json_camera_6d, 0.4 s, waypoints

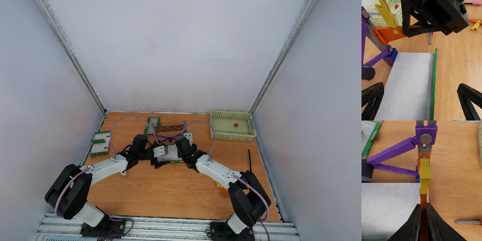R 29 151 867, -5 -11 99, 100 -6 4, 7. L -78 190 838, 81 12 57, 21 85 -48, 92. Camera 895, 0 -63 -77
{"right": {"position": [0.029, 0.151, 0.867], "rotation": [-0.057, -0.992, -0.113, 0.997, -0.062, 0.041], "gripper": 0.007}, "left": {"position": [-0.078, 0.190, 0.838], "rotation": [0.549, -0.505, -0.666, 0.206, 0.854, -0.477], "gripper": 0.092}}

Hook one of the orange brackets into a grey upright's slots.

{"right": {"position": [0.030, 0.151, 0.872], "rotation": [-0.052, -0.994, -0.100, 0.997, -0.057, 0.048], "gripper": 0.000}, "left": {"position": [-0.078, 0.190, 0.839], "rotation": [0.550, -0.505, -0.665, 0.207, 0.854, -0.477], "gripper": 0.092}}
